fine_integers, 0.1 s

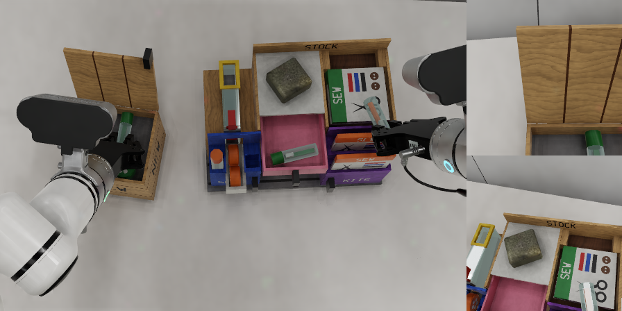R 412 -168 195, 40 25 -88, 34 -93 -11, 16. L 413 177 100, 57 -5 -82, -10 -100 0, 16. Camera 165 10 905, 28 1 -96, 5 -100 0
41223,-16831,19548,-28387,-4621,-6632,1578,41347,17665,9967,29665,-1459,9379,1557

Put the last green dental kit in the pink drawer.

41221,-16822,19542,-28390,-4631,-6619,0,41159,17672,11219,29708,-1446,9322,0
